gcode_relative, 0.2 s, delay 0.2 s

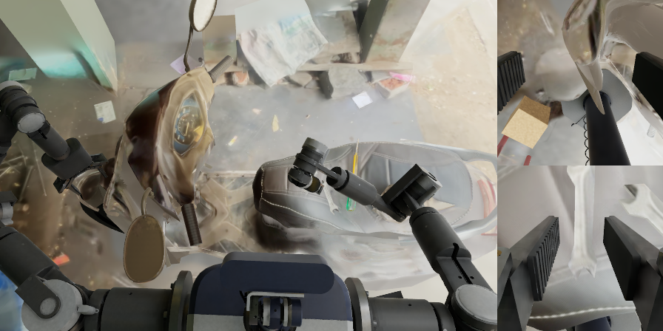R 435 -136 456, 33 -19 -93, -46 -89 2, 33. L 345 482 625, 0 0 -100, 65 -76 0, 74. Camera -47 34 1623, 42 2 -91, 4 -100 0

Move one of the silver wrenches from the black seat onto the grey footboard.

T1 G91 G1 X-0.5 Y0.7 Z-1.4 A0.1 B0.0 C0.0 S38.4
